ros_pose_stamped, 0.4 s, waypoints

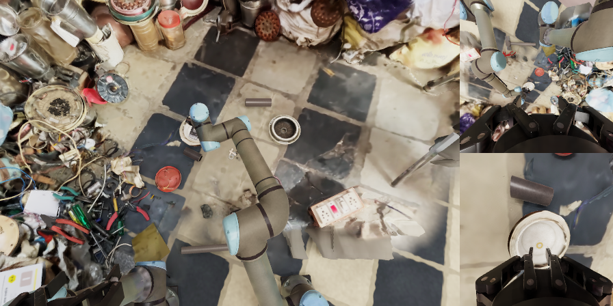R 822 107 75, 24 13 -96, 35 91 21, 32. L 258 225 724, 47 2 -88, -3 100 1, 87. Camera 320 -19 1151, 31 -3 -95, -7 -100 0
right_pose: {position: {x: 0.8224, y: 0.1065, z: 0.0747}, orientation: {x: 0.192, y: 0.971, z: 0.089, w: 0.107}}
right_gripper: {position: 0.0323}
left_pose: {position: {x: 0.2577, y: 0.2253, z: 0.7245}, orientation: {x: -0.012, y: 0.970, z: 0.007, w: 0.243}}
left_gripper: {position: 0.0870}

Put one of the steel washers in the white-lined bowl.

right_pose: {position: {x: 0.8018, y: 0.0792, z: 0.1010}, orientation: {x: 0.192, y: 0.971, z: 0.090, w: 0.108}}
right_gripper: {position: 0.0324}
